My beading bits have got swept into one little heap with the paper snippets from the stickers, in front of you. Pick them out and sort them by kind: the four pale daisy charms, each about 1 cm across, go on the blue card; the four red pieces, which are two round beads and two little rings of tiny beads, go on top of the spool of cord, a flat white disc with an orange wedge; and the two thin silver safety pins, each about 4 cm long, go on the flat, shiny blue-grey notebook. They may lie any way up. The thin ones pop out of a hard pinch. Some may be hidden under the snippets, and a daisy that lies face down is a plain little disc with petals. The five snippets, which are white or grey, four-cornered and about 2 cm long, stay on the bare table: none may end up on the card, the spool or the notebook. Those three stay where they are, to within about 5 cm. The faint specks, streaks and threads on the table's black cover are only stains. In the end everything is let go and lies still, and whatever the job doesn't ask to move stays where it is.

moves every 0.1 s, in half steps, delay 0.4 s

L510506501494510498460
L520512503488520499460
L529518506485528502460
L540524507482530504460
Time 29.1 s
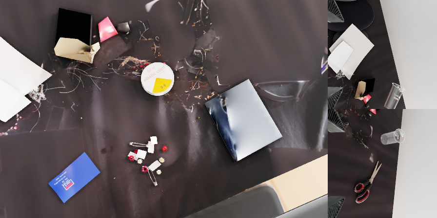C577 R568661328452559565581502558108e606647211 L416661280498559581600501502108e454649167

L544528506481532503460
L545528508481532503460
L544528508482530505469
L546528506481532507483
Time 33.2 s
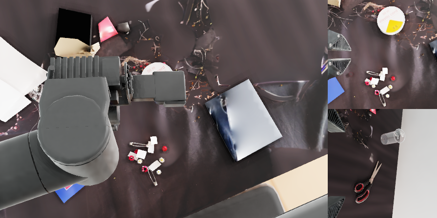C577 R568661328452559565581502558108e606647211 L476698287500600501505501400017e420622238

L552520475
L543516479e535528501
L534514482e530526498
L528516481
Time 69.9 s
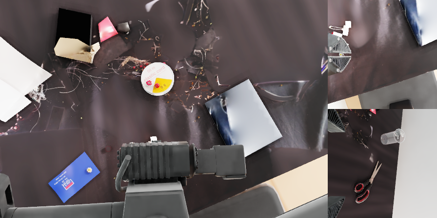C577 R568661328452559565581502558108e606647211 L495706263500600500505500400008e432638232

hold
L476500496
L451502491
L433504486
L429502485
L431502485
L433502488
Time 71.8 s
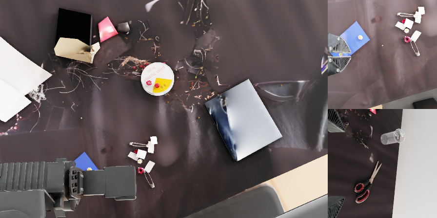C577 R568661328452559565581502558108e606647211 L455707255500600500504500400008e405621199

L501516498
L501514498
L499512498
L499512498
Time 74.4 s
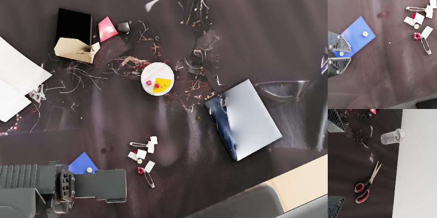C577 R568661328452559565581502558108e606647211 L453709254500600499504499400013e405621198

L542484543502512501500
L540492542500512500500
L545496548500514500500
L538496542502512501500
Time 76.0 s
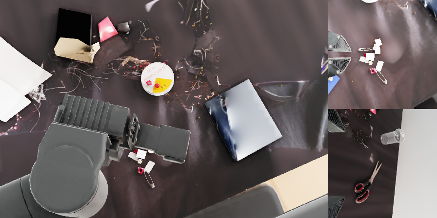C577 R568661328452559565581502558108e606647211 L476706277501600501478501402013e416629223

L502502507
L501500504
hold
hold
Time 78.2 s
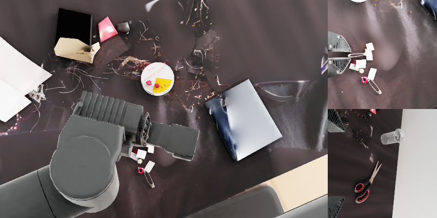C577 R568661328452559565581502558108e606647211 L480713279500600501476501403013e420631225

L500504494
L500504494
L500504494
L500504494
L500504494
L500504494
L500504494
L500504494
L500504494
L500504494
L500504494498502499493
L500504494498502499493
L499502496498500501495
L499502496
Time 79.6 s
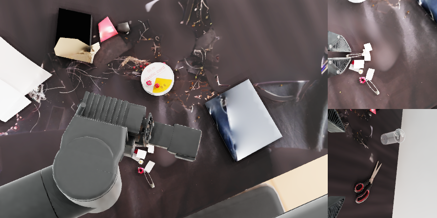C577 R568661328452559565581502558108e606647211 L480713279500600501476501403013e420632226

hold
hold
hold
L499492498500500500508
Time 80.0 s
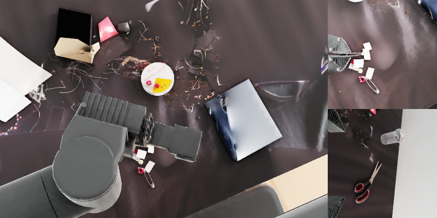C577 R568661328452559565581502558108e606647211 L481713278500600500476500403006e420632226

L499484498
L500462500
L500444506
L501460511
L501484511
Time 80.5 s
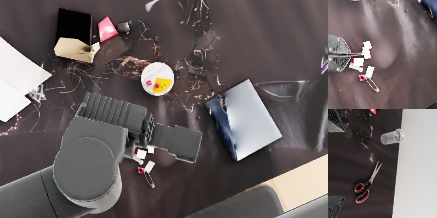C577 R568661328452559565581502558108e606647211 L480712277500600499475499403006e420631226

L498494506
L500494506
L500494506
L500494506
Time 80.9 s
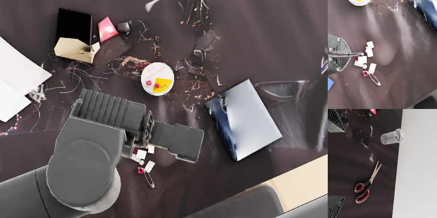C577 R568661328452559565581502558108e606647211 L480706277500600499475500403006e418629227

L500494506
L501496504
hold
hold
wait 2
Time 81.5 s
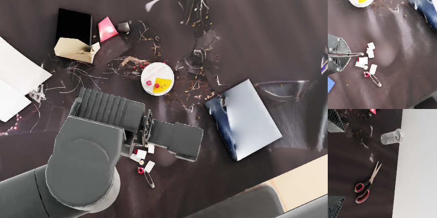C577 R568661328452559565581502558108e606647211 L480705278500600500476500403006e419629227

L524494502
L546488504
L565490505
L569494506
L561496506e542496551
L559500506e544492553
L561498511
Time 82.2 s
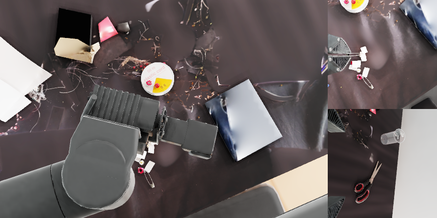C577 R568661328452559565581502558108e606647211 L488703279500600500476500403006e424630232

L559500506
L559504506
L564506507e560496539
L561506506e555494536
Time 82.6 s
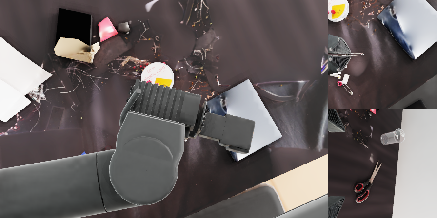C577 R568661328452559565581502558108e606647211 L502702280501600500476500403006e434631242

L557506511
L558512508
L555512503
L531510500
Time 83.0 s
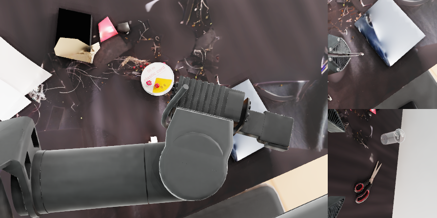C577 R568661328452559565581502558108e606647211 L515702281501600500475500403006e446632248

L525510501
L524512502
L525512499
L513516499
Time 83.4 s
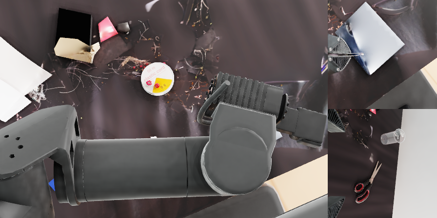C577 R568661328452559565581502558108e606647211 L525703283501600501475501403006e456632252

L502520499
L499518498
L499516498
L498512499
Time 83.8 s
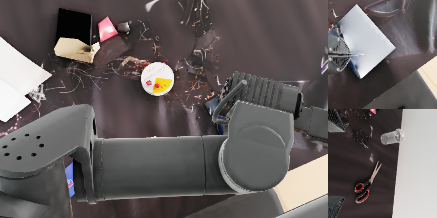C577 R568661328452559565581502558108e606647211 L530705283500600501475501403006e460633252

L499512498
L498514499
L499516498
L499510498
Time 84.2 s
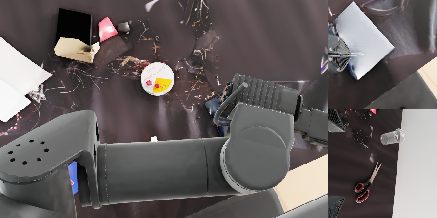C577 R568661328452559565581502558108e606647211 L530708283500600501475501403006e461635250

L499504498
hold
hold
hold
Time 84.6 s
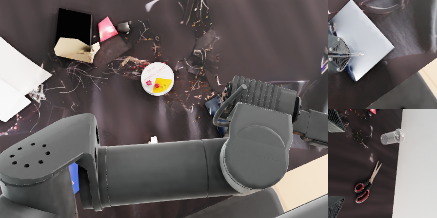C577 R568661328452559565581502558108e606647211 L530710283500600500475501403006e461636249

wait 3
L498502499500500500514
L498502499500500500510
L498502499500500500507
hold
hold
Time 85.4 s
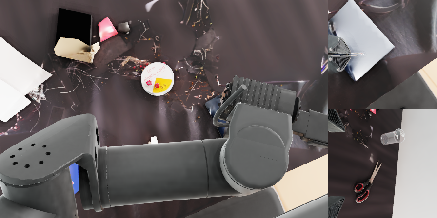C577 R568661328452559565581502558108e606647211 L530710283500600500476500403008e461636249

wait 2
L500482500
L500466500
L483466502502506501500
L466478497502510501500
L444486493500512500500
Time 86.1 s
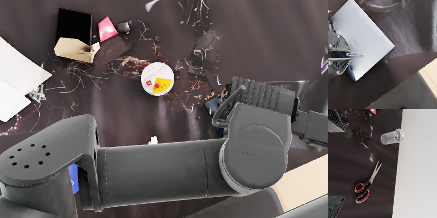C577 R568661328452559565581502558108e606647211 L530710283500600500476500403015e461635249

L434488490500512500500
L438488493500510500500
L440490492500510500500e431474494
L434492492502512501500e426470488
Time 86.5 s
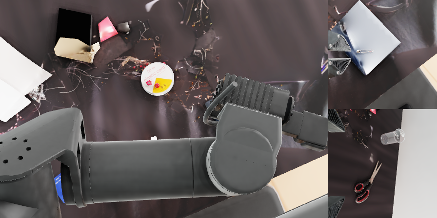C577 R568661328452559565581502558108e606647211 L523704282500600500470500405015e453632250

L436494493502512501500
L437500489500510500500
L434502490500510500500
L438502493500510500500
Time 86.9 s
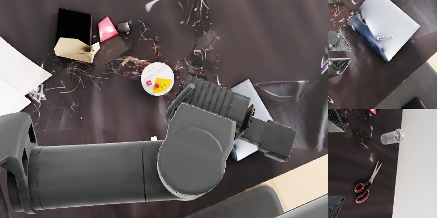C577 R568661328452559565581502558108e606647211 L510703280500600500462500407015e439629247

L446504494502510501500
L452506495502508501500
L458508493500506500500
L466506495500504500500
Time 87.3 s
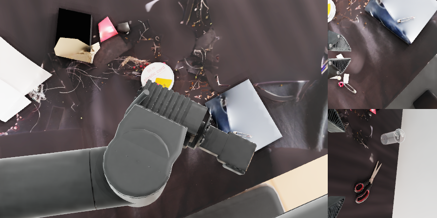C577 R568661328452559565581502558108e606647211 L497704277500600500455500411015e426625241

L472502497500504500500
L482500499
L487500501500504500500
L489502501
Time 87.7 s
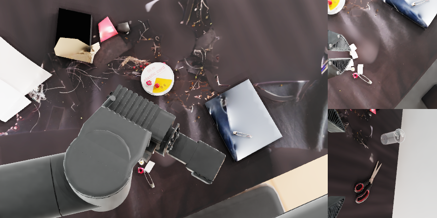C577 R568661328452559565581502558108e606647211 L488705276500600500451500413015e419622236

L487504503
L487504501502502501500
L487504501
L488504499500504500500
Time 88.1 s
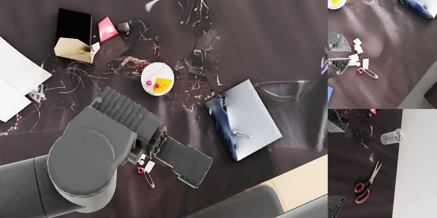C577 R568661328452559565581502558108e606647211 L485706275501600500449500414015e416621234

L490502499
L493500502
L498500501
hold
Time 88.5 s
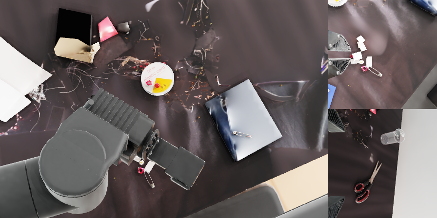C577 R568661328452559565581502558108e606647211 L483707275501600500447501415015e414620232

hold
L499508502
L500514500
L501512496
L501512496
L502512501
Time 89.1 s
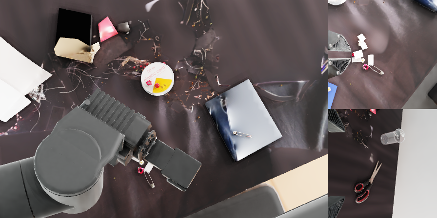C577 R568661328452559565581502558108e606647211 L482707275501600500447501415015e414620232

L502510499
L502508499
L501510498
L501508498
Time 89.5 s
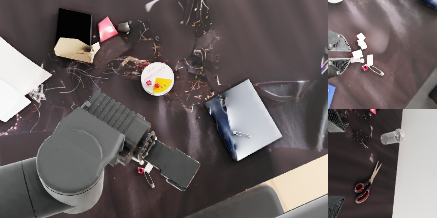C577 R568661328452559565581502558108e606647211 L482710275501600500447501415015e414621232

L501506496
L505504497
L507504496
L505502497
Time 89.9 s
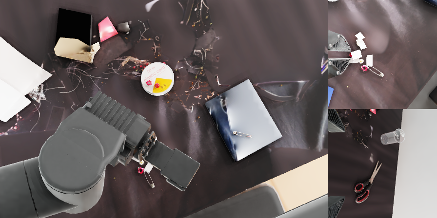C577 R568661328452559565581502558108e606647211 L482711275501600500447500415015e415621232

hold
hold
hold
L501500498500500500492
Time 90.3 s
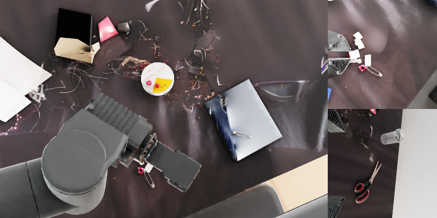C577 R568661328452559565581502558108e606647211 L482712275501600500447501415015e415622232

L501500498500500500492
L502500499500500500495
hold
hold
hold
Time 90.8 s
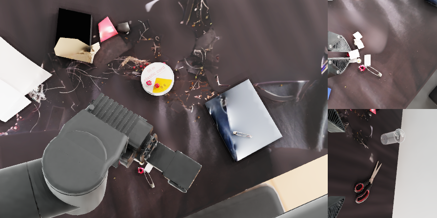C577 R568661328452559565581502558108e606647211 L482712275501600500447501415008e415622232

L500492500
L500482500
L497466503
L498456506
L498470508
L498490506
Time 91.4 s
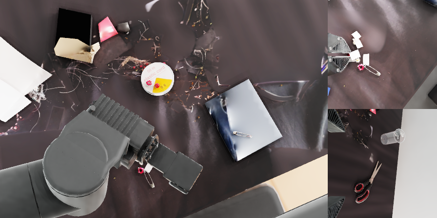C577 R568661328452559565581502558108e606647211 L483711274501600500447500415008e415621232

hold
hold
hold
hold
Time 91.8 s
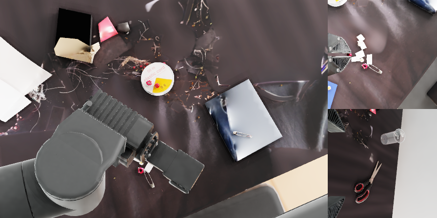C577 R568661328452559565581502558108e606647211 L483705274501600500447500415008e414619233

L503492526500508500500
L508488548500514500500
L510484571502516501500
L511488575502516501500
L507490566502512501500
L507494566502512501500
L510496571502514501500
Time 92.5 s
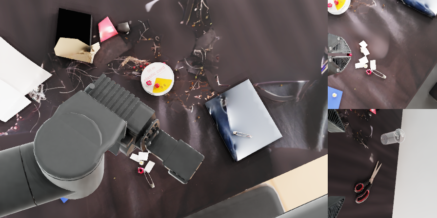C577 R568661328452559565581502558108e606647211 L484704280501600499441500419008e415618236

L509496567501512502500
L509498565501512502500
L509502565500514500500
L508500562500512500500
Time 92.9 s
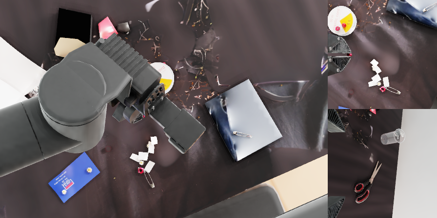C577 R568661328452559565581502558108e606647211 L486702293501600500432500426008e420615244

L502500538502506501500e522502516
L504502530502508501500e520504512
L505508526500510500500
L505506526500508500500
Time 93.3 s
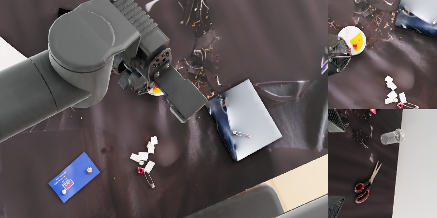C577 R568661328452559565581502558108e606647211 L488702307500600499425500434008e427613252

L500510515
L501516504
L501518498
L501516498
